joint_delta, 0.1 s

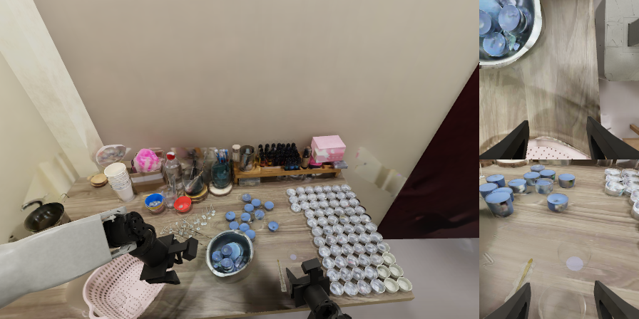R joints 21 -7 12 108 -1 -17 2, 490 -101 28, 89 26 -37, 28 -96 0, 54. L joints 63 71 -90 -114 21 32 50, 440 234 127, 0 -36 -93, -100 0 0, 50. Torso joints -310. Base. Camera 156 58 748, 76 1 -64, 0 -100 -2

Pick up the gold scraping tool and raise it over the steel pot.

R507500499526499480500502 L500500500500500500500501 B500500500
